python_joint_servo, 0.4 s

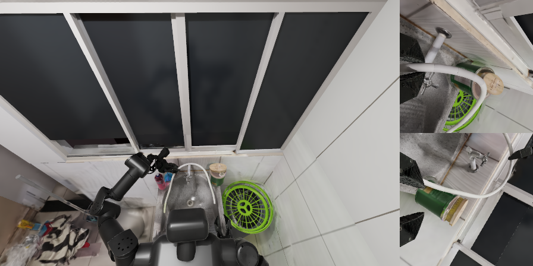R joints 70 -38 15 -135 25 -8 -45, 215 -198 191, 99 5 -11, 10 -86 49, 39. L joints -62 44 -47 -102 47 67 -43, 518 77 259, 17 -68 -71, -90 -40 17, 13. Camera -56 -43 1318, 65 -3 -76, -4 -100 1
right.servo_j([1.220, -0.655, 0.267, -2.364, 0.429, -0.146, -0.790])
right.gripper.move(0.039)
left.servo_j([-1.088, 0.774, -0.826, -1.775, 0.819, 1.164, -0.743])
left.gripper.move(0.013)

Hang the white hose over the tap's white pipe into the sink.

right.gripper.move(0.040)
left.servo_j([-1.138, 0.757, -0.887, -1.708, 0.764, 1.149, -0.794])
left.gripper.move(0.000)
